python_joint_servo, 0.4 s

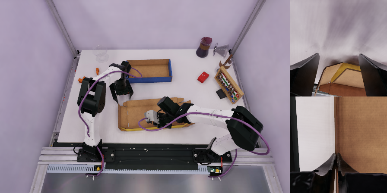R joints 54 84 44 -22 -19 -35, 148 -34 44, -3 58 -81, 100 7 1, 3. L joints -19 119 88 -61 -6 -41, 336 185 23, 3 10 -99, 36 -93 -8, 73. Camera -179 25 966, 49 2 -87, 1 -100 -2
right.servo_j([0.943, 1.459, 0.769, -0.378, -0.340, -0.613])
right.gripper.move(0.003)
left.servo_j([-0.335, 2.073, 1.541, -1.056, -0.098, -0.710])
left.gripper.move(0.073)

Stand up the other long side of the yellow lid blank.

right.servo_j([0.932, 1.475, 0.760, -0.333, -0.291, -0.580])
right.gripper.move(0.000)
left.servo_j([-0.350, 1.951, 1.403, -1.034, -0.095, -0.772])
